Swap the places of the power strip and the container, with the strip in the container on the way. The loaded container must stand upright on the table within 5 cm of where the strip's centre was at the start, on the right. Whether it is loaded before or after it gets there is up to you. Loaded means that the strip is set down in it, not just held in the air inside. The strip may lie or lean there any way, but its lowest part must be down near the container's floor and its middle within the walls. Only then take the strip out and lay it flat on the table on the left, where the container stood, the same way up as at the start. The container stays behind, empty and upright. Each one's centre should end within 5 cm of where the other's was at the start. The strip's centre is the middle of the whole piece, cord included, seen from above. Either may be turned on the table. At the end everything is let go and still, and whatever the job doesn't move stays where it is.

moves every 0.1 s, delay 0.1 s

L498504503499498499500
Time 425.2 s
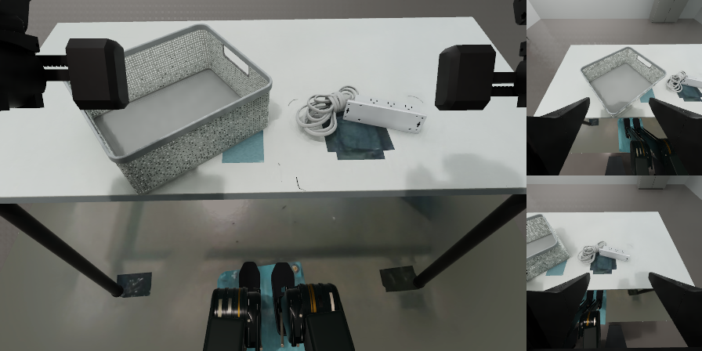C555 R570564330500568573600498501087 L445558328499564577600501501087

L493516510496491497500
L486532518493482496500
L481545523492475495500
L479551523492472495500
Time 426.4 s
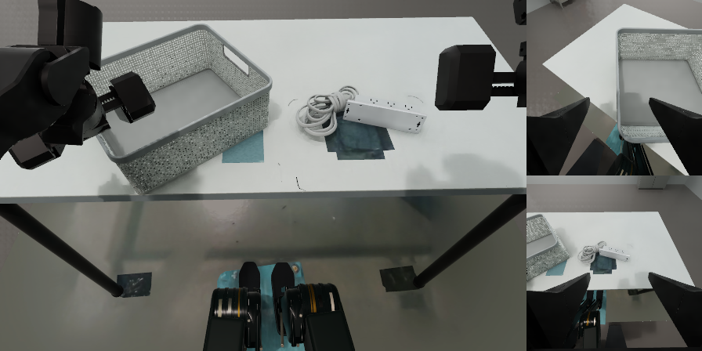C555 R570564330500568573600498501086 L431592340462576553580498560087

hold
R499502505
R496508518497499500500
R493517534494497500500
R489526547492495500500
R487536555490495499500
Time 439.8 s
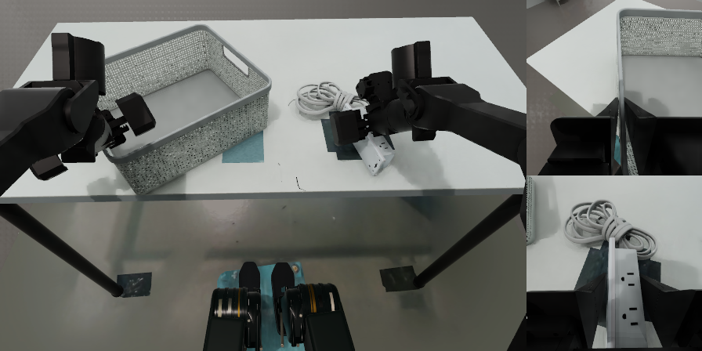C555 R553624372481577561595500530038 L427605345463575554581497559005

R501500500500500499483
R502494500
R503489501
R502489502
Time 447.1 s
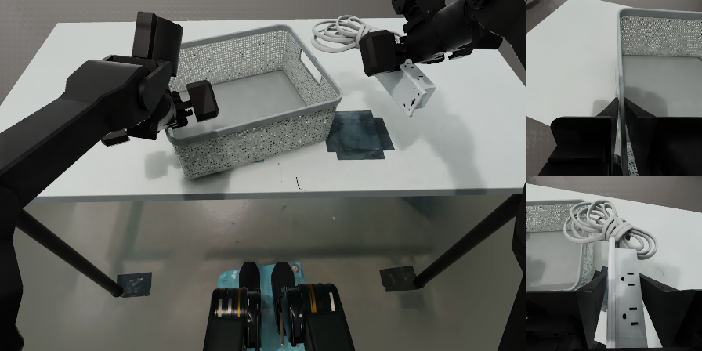C555 R558588377479576561595500532038 L455604358479575562594498535004

L514500505500505500496
L515499506500505500496
L516500506500504500496
L516500505500504500496
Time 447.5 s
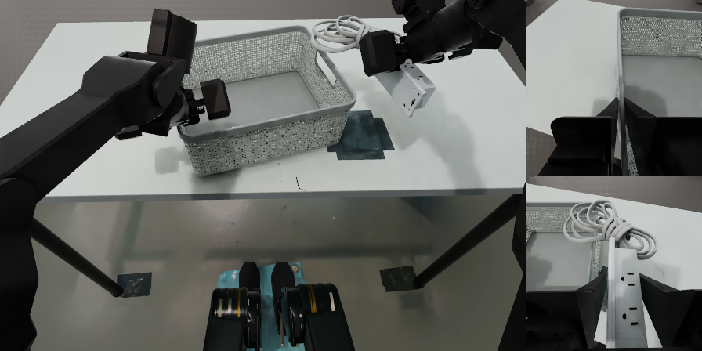C555 R558588377479576561595500532038 L460604360482575563596498529004

L515499505500505500496
L515499506500505500496
L514500505500504500496
L515500504500504500496
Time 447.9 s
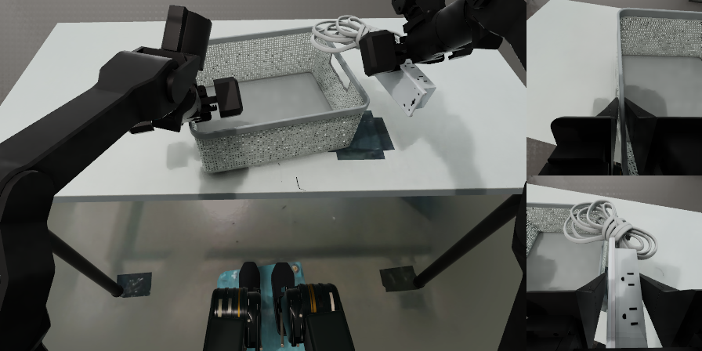C555 R558588377479576561595500532038 L466604362486575564597498524004

L515500505500505500496
L516500505500505499496
L516500505500505500496
L515499505500504500496
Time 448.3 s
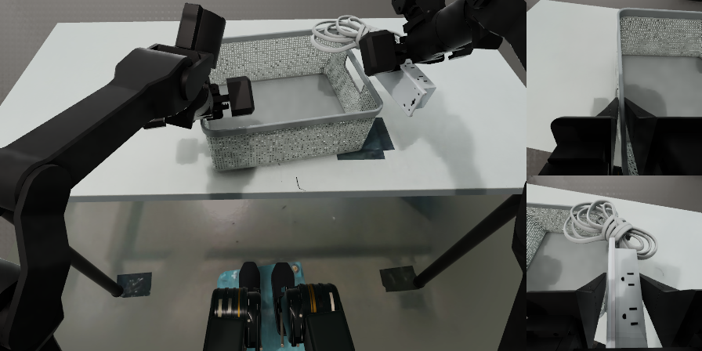C555 R558588377479576561595500532038 L472604364489575565598498518004

L516499505500505500496
L514499504500504500496
L514500504500504500496
L515500504500505500496
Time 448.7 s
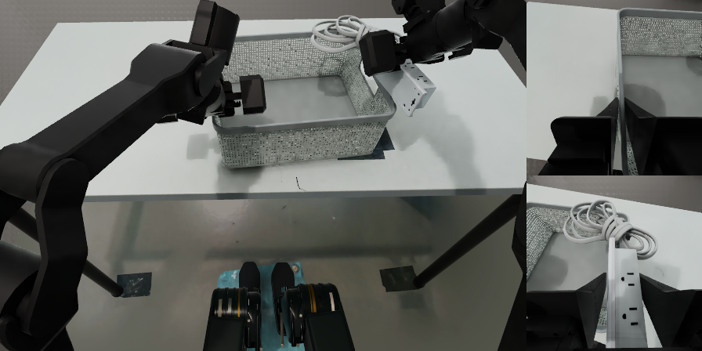C555 R558588377479576561595500532038 L477604366493575566599498513004

L515499504500505500496
L515500504500505500496
L516500504500505500496
L516500504500505500496
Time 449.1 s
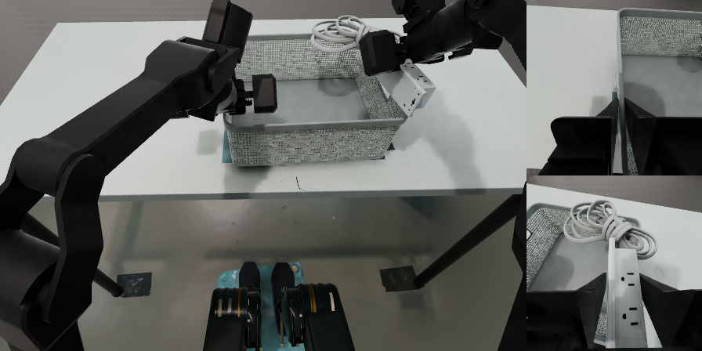C555 R558588377479576561595500532038 L483604368497575566600498507004

L514499503500504500496
L514500503499504500496
L515500504499504500496
L516500504500505500496
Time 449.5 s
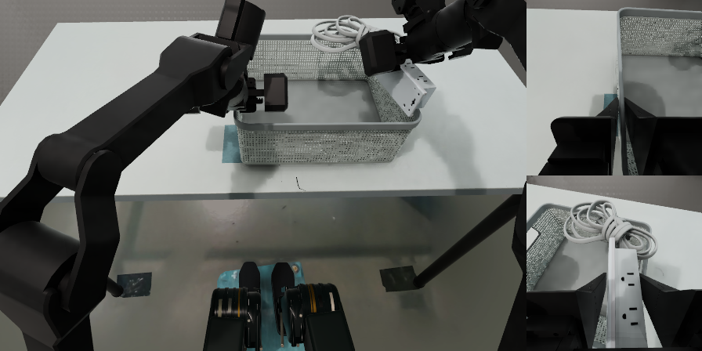C555 R558588377479576561595500532038 L488603370500575566600498502004

L516500503500505500496
L516500503500505499496
L516499504500505499496
L513500504500504500496
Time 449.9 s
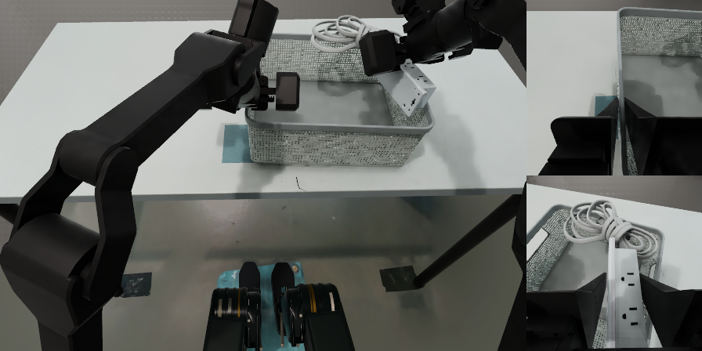C555 R558588377479576561595500532038 L494604371504576565600498496004

L514499503500504500496
L515499503500504500496
L516500503500505500496
L516500503500505500496
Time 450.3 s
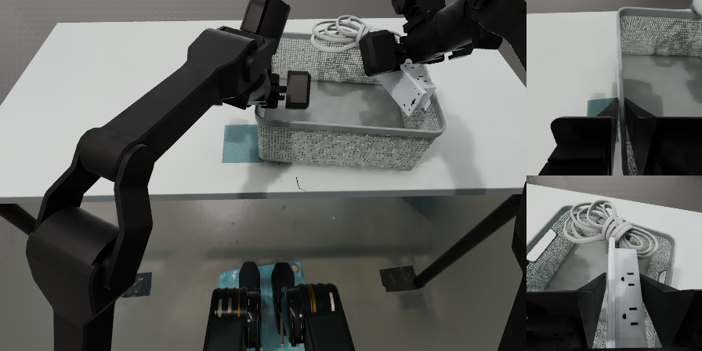C555 R558588377479576561595500532038 L500604373508576565600498490004

L516499503500505500496
L516499503500505500496
L514499503500504500496
L512502502500503500496
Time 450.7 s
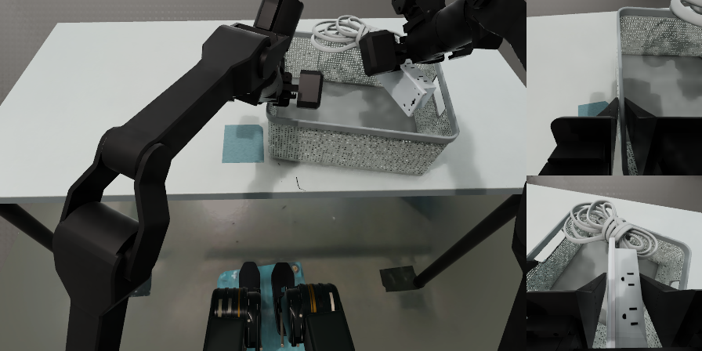C555 R558588377479576561595500532038 L505604374512576564599498484004

L511504502500503500496
L509503501500503499496
L506502501
L504501500500502500536
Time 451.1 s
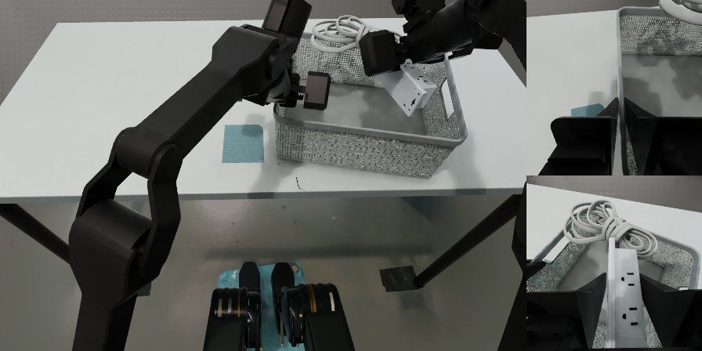C555 R558588377479576561595500532038 L509605375514576564598498481004

L502501500500501501536
L501500500500501500529
L501500500500500500508
hold
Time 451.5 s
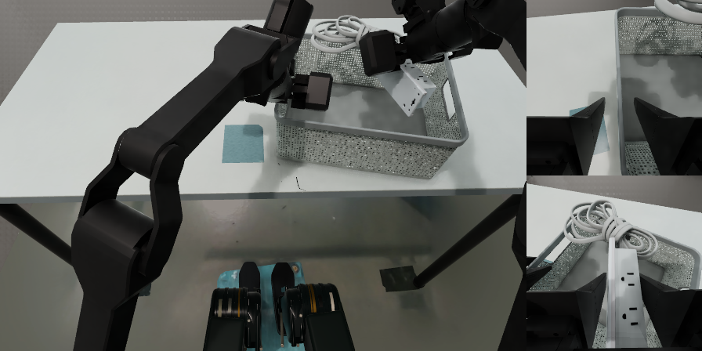C555 R558588377479576561595500532038 L510605375515576564598498480041

hold
hold
hold
L500491498
L499480496501500499500
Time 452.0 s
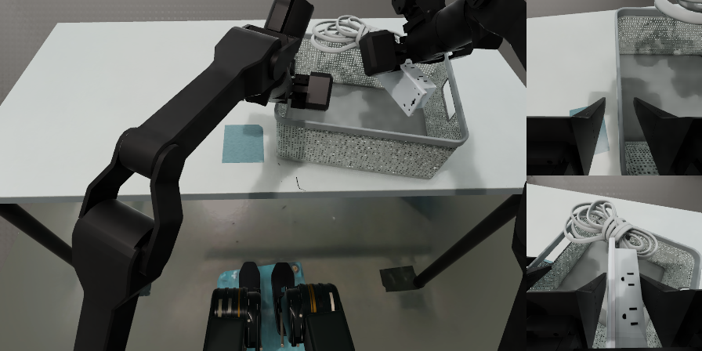C555 R558588377479576561595500532038 L510604375515576564598498480041

L494464489503500499500
L487456484504499499500
L473457480505498499507
L462464478505496500507
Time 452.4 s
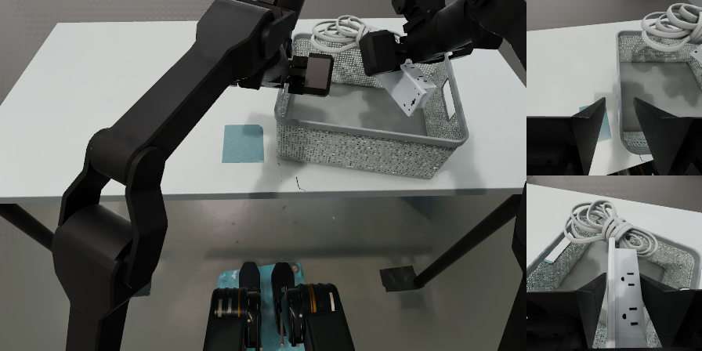C555 R558588377479576561595500532038 L506591370515573567598498480042

L455469477504495500510
L455468476504496500505
L456467477504496500509
L456468477503496501506
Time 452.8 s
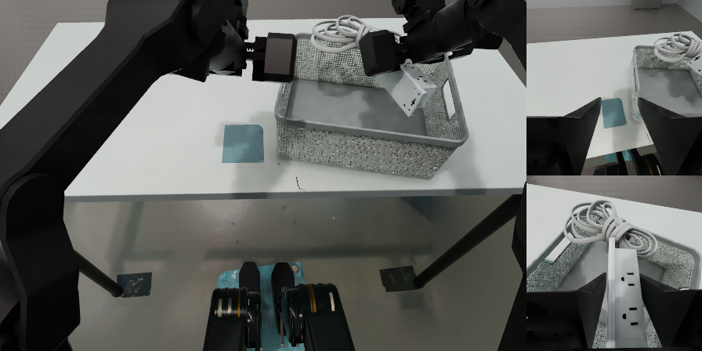C555 R558588377479576561595500532038 L489577361511569572599499487054

L456468476503496501510
L456467477504496500506
L456468477504496500509
L457468477504496500505
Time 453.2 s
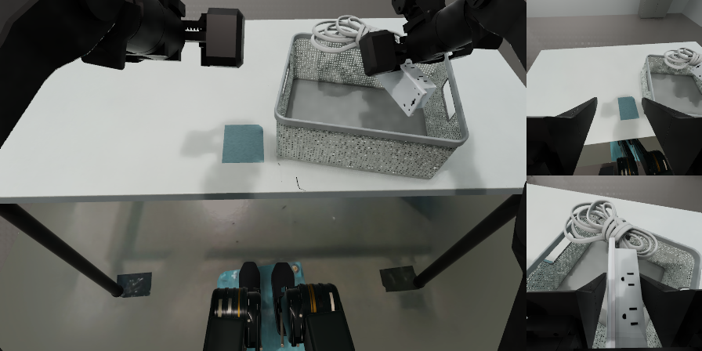C555 R558588377479576561595500532038 L471563352506565576600500492066

L457468476504496501509
L456467476504496501506
L463472480503497501507
L471478484503498500500
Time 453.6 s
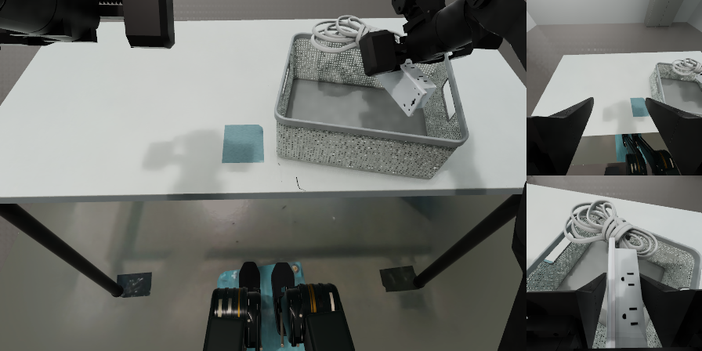C555 R558588377479576561595500532038 L454550343501561579600501498076

L483486490
L488490493502499500500
L496495497
L499498499
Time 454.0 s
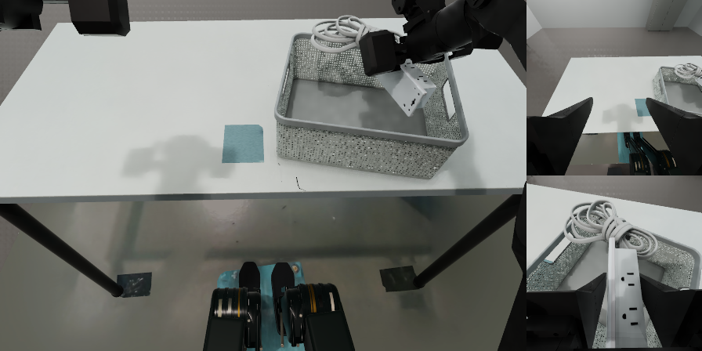C555 R558588377479576561595500532038 L447545339500559580600501500078

hold
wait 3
R500506501501499500490
R500513502
R499516502
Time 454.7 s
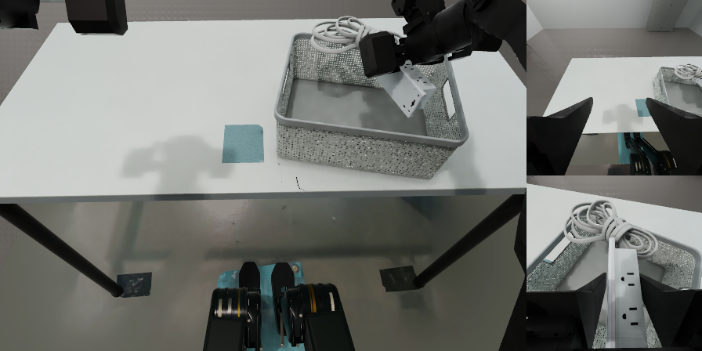C555 R558589377479576562595500532038 L447545339500559581600501500078

R499515502
R500514503499499500490
R499515503
R499515502
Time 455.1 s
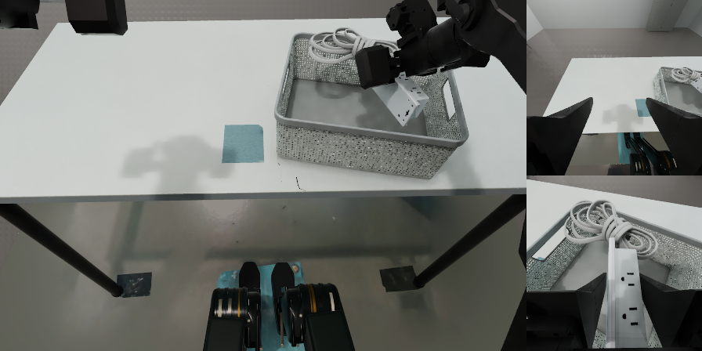C555 R558595378478576561594500533038 L447545339500559581600501500078

R500513502
R499511502
R499512502
R499515502
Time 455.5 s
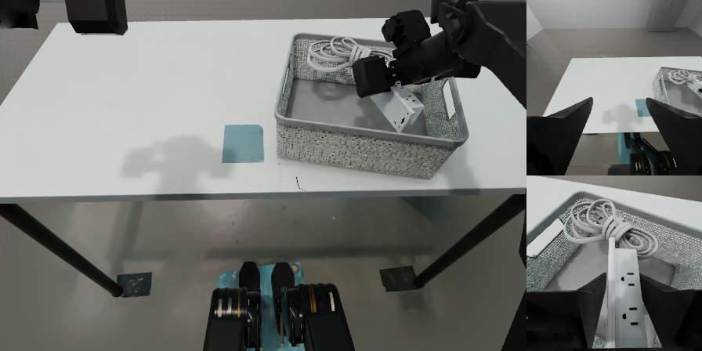C555 R558600379478576561594500533038 L447545339500559581600501500078

R499516502499499500490
R499514502
R499515502
R499516502
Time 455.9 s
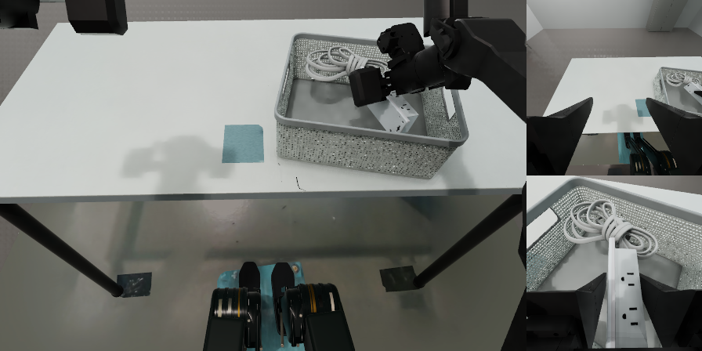C555 R558606379478577560594501534038 L447545339500559581600501500078

R500512502
R499511502
R499512502500499500490
R499513502
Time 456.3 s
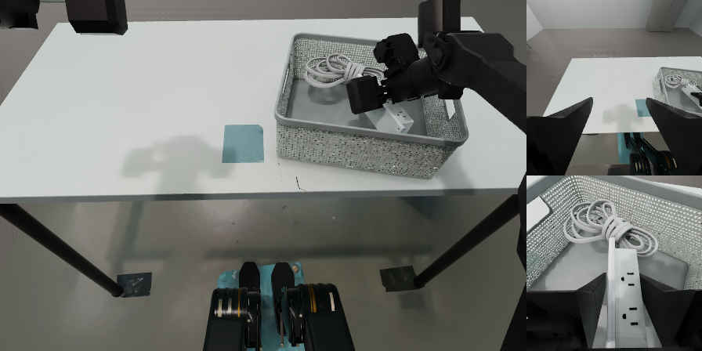C555 R558611380478577560594501534038 L447545339500559581600501500078

R499513502
R499511502
R500509501
R500508501499499499490
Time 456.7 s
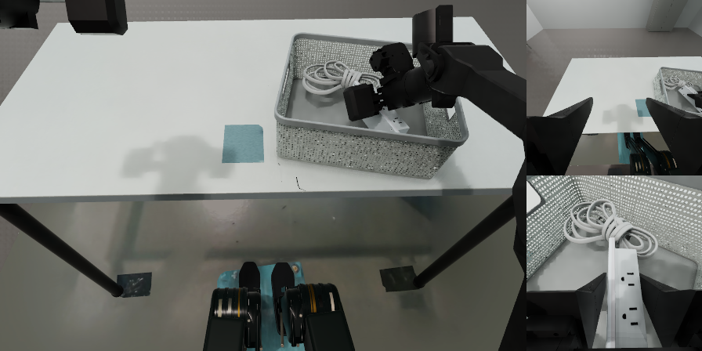C555 R558616380477577560594501535038 L447545339500559581600501500078

R499508501
R499507501
R499507501
R500506501
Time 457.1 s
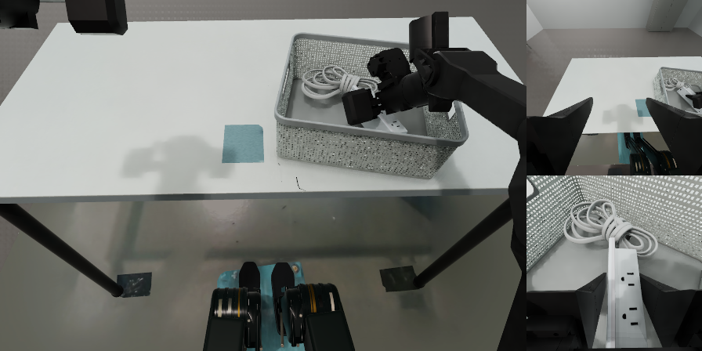C555 R557618380477577559593500536038 L447545339500559581600501500078

R500505501
R500505501
R500505501
R500504500
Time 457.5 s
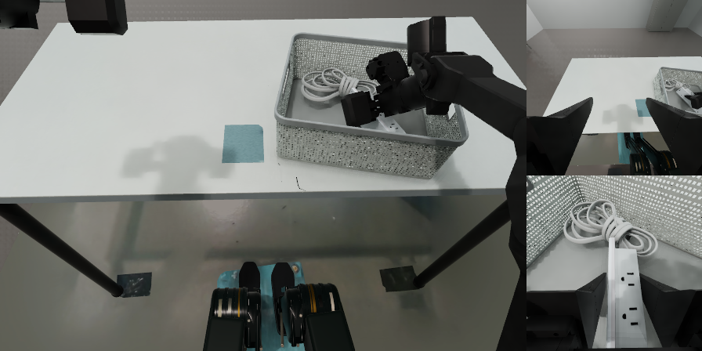C555 R557620381477577559593500536037 L447545339500559581600501500078

R500504500
R500505500
R500504501
R500505501
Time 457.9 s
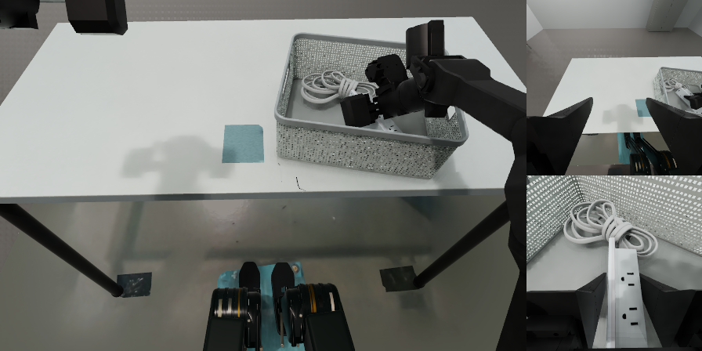C555 R557622381477577559593500536037 L447545339500559581600501500078

R499504501
R499504501
R499505500
R500504500
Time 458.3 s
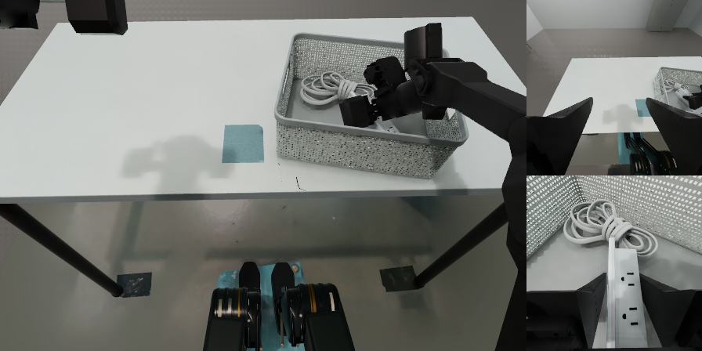C555 R557623381477577559593500536037 L447545339500559581600501500078

R500503500500499500525
R500503500499499500525
R500503499499500500520
R500502499
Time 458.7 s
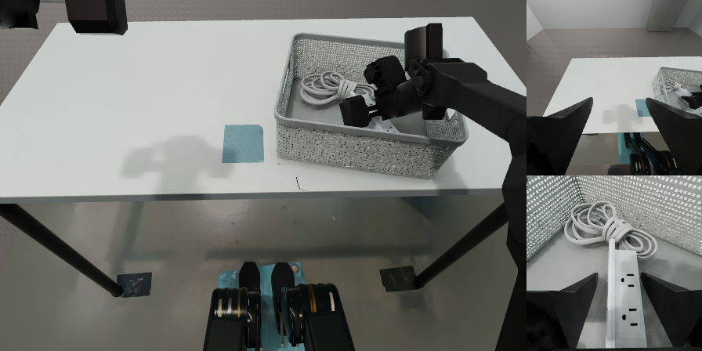C555 R557623382476576560593500537062 L447545339500559581600501500078

R499504499
R500503500
R500503499
R500503499
R500504499
R500502500
R500503499
R500503499
R500503499
R500503499
R500503499
R500504499
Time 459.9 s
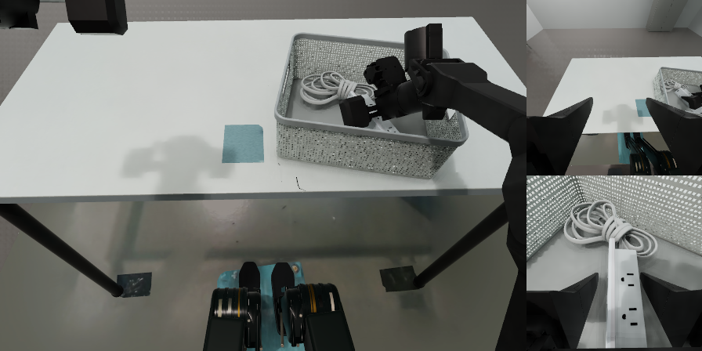C555 R557623381476577560593500537062 L447545339500559581600501500078

R500503500
R500503500
R500502500
R500503499
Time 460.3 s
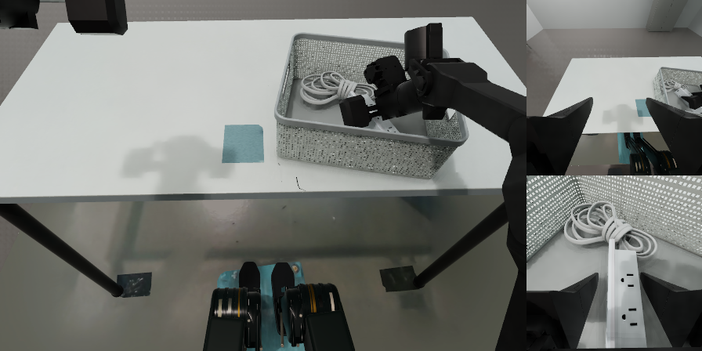C555 R557623382476576560593500537062 L447545339500559581600501500078

R500503499
R500504499
R500503499
R500503499
R500503499
R500503499
R500504499
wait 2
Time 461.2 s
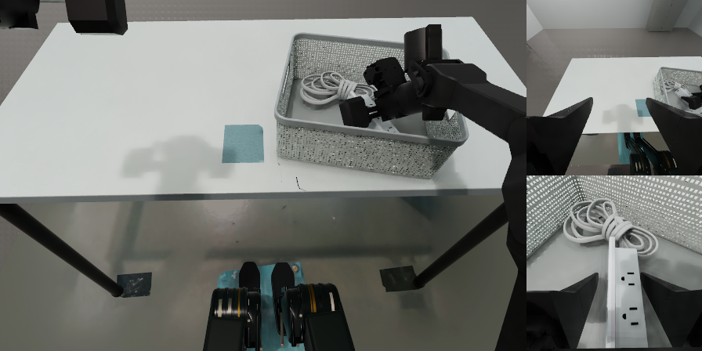C555 R557623381477577560593500536062 L447545339500559581600501500078

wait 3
R500500500500500500460
R500500500500500500460
R500500500500500500473
R500500500500500500483
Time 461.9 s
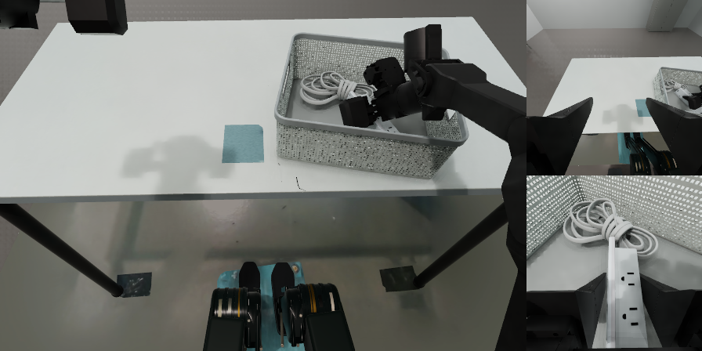C555 R557623381477577560593500537038 L447545339500559581600501500078

R500500500500500500483
R500500500500500500483
R500494499
R500487498
R501472497502500501490
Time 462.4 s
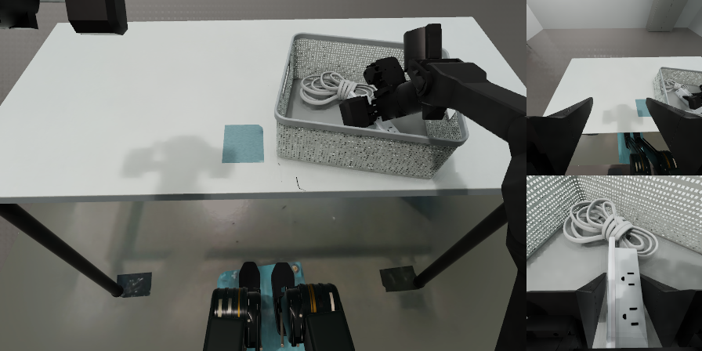C555 R557623381477578559593500536038 L447545339500559581600501500078

R501457497503500501490
R501452497504500501490
R502455496503500501490
R502459496502499501490
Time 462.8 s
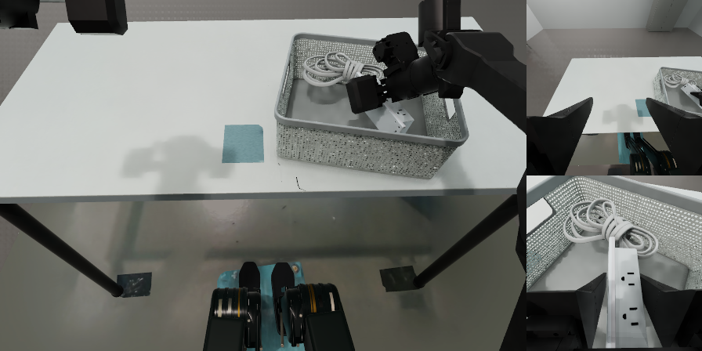C555 R557608380476576561593500536038 L447545339500559581600501500078

R502457496503500501490
R501459496503500501490
R501464497
R501473497
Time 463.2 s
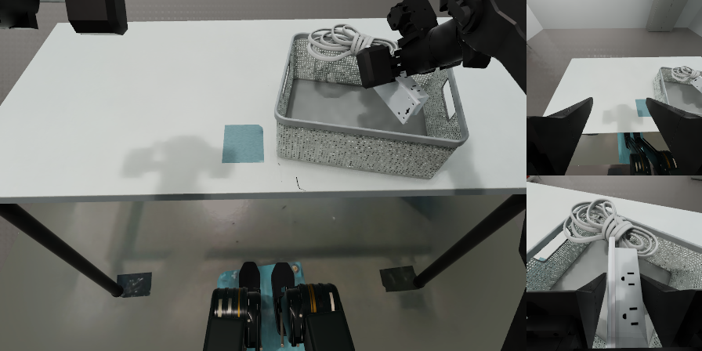C555 R558593380475574563593500536038 L447545339500559581600501500078

R501482498502500500490
R500491500
R500496500
R500498500
